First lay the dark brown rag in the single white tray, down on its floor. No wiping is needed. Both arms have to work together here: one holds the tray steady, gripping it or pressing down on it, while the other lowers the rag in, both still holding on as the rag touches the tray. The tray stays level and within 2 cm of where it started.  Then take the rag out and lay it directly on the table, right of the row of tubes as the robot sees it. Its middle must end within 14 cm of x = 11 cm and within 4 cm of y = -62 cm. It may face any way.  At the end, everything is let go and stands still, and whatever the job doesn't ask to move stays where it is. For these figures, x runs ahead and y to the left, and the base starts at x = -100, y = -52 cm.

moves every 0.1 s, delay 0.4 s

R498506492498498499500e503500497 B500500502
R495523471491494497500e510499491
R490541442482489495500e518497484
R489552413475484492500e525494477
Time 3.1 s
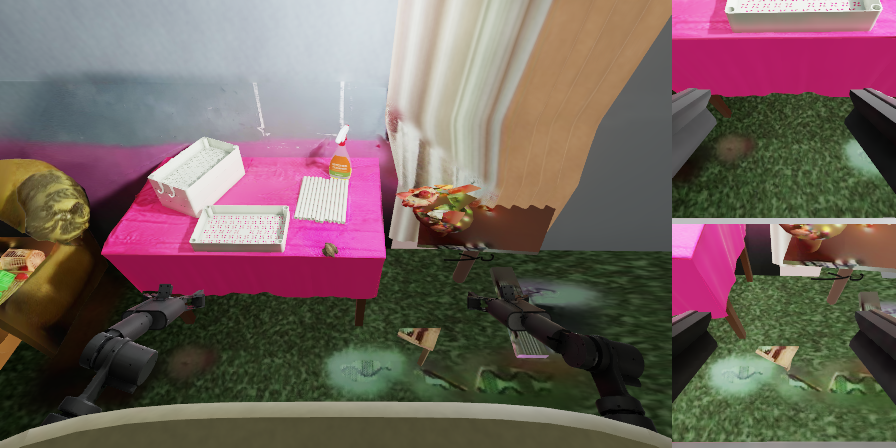C546 R601694372500567574600499501079e605636236 L391693372498567575600503501078e389637237 E500547

R493554391471481491500e530491473
R500548377469480491500e531489472
R507535374470481491500e530487474
R512522384473483492500e527486478
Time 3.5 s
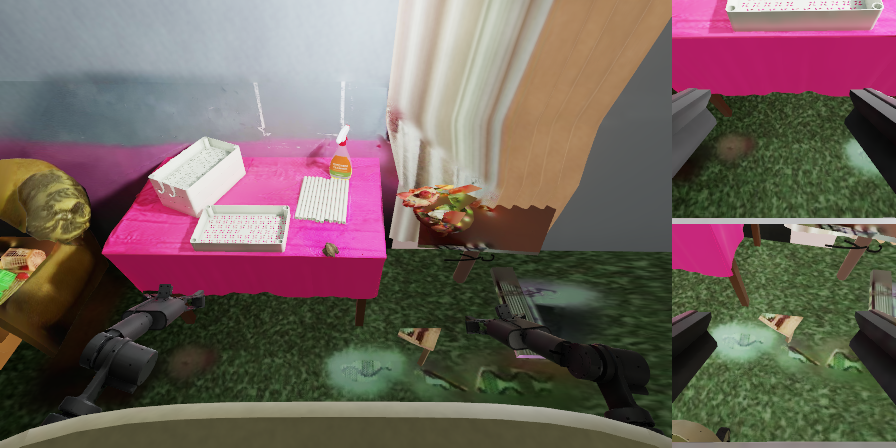C546 R597706354496580560599494514079e609635232 L391693373498567575600503501078e389637237 E500547

R514511408478486494500e520489485
R511504445486492496500e512493492
R506501480495498498500e505497498
R503500498
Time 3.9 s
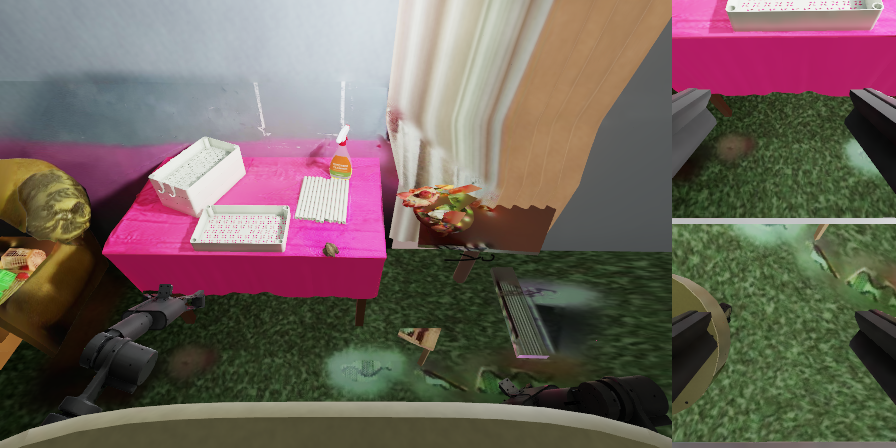C546 R597724302496598518589495545079e621631221 L391693373498567575600503501078e389637237 E500547

R502500501
R502500501
hold
R502500500
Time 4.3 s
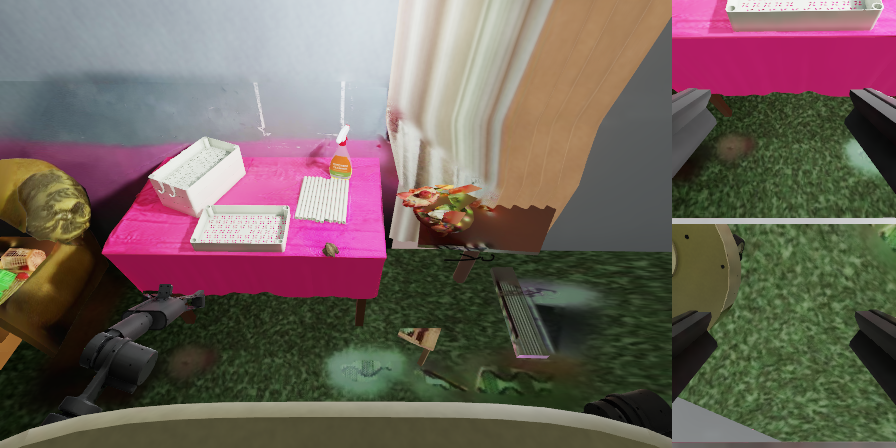C546 R599726281499600500584500554079e626628217 L391693373498567575600503501078e390637237 E500547

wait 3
L511509495498501500500e505501499
L540532480494504500500e519502495
L578554462489507500500e536503490
L610561448487511500500e550501488
L628550442488514500500e557497486
L633532442491515499500e558492487
L624512450495515499500e552489489
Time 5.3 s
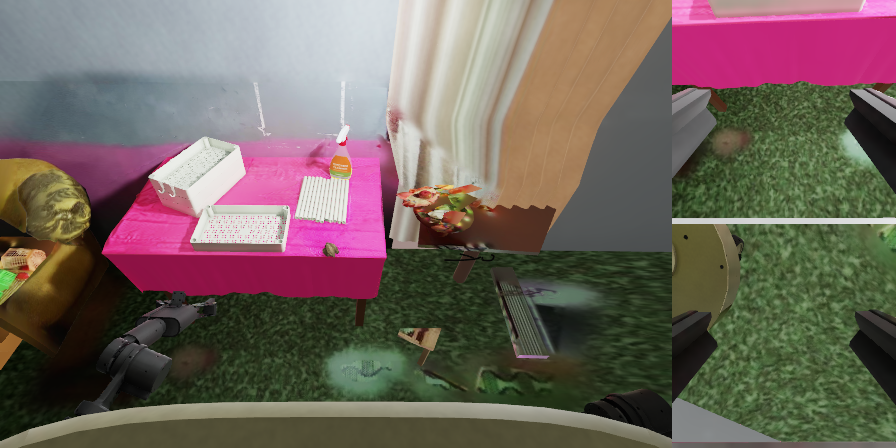C546 R600726281500600500584500554079e626628217 L404702367500571571600503496078e396637236 E500547

L599498462497512500500e541489493
L559494479499508500500e525492497
L521496494500503499500e509497498
L503500499
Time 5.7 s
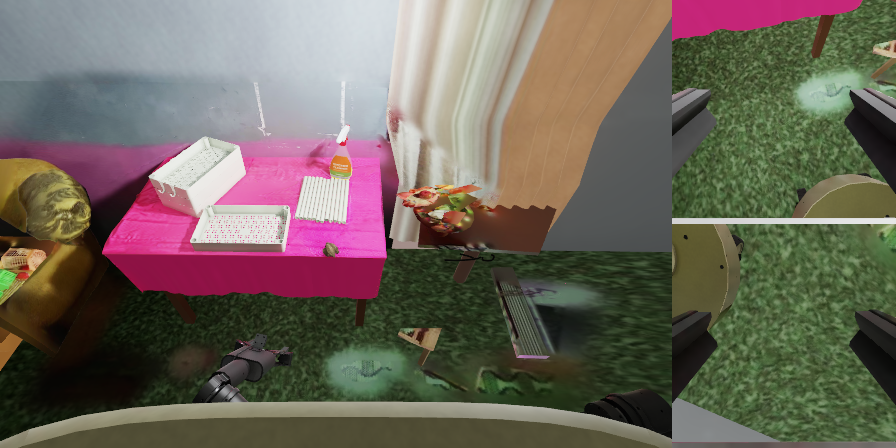C546 R600726281500600500584500554079e626628217 L464721340516581556596501472078e419635230 E500547

hold
hold
hold
B505502502
